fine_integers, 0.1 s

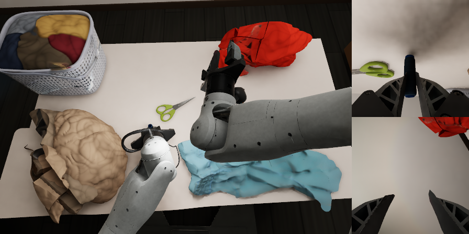R 565 -93 337, 99 -13 -6, 3 57 -82, 59. L 443 142 46, 64 23 -73, -33 94 0, 15. Camera 153 0 845, 39 6 -92, 2 -100 -6
56544,-9260,33658,-6920,15514,-8394,5890,44315,14214,4588,-4048,23613,1658,1544

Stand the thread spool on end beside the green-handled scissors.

56557,-9264,33657,-6918,15505,-8402,5962,44283,14232,4271,-4101,23608,1650,0
